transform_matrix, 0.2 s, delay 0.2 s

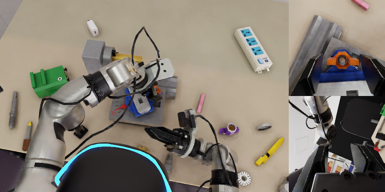R 238 1 151, -1 91 40, 18 40 -90, 35. L 384 23 91, 29 -40 -87, -84 -54 -3, 58. Camera 46 -38 710, 44 13 -89, 28 -96 0
right matrix: 0.984 0.179 -0.011 0.238 -0.062 0.400 0.914 0.001 0.168 -0.899 0.405 0.151; gripper: 0.035
left matrix: 0.461 -0.838 0.290 0.384 -0.737 -0.544 -0.401 0.023 0.494 -0.029 -0.869 0.091; gripper: 0.058

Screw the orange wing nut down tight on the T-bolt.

right matrix: 0.984 0.178 -0.011 0.238 -0.062 0.400 0.914 0.001 0.167 -0.899 0.405 0.150; gripper: 0.036
left matrix: 0.457 -0.839 0.295 0.384 -0.734 -0.543 -0.408 0.024 0.503 -0.030 -0.864 0.095; gripper: 0.059
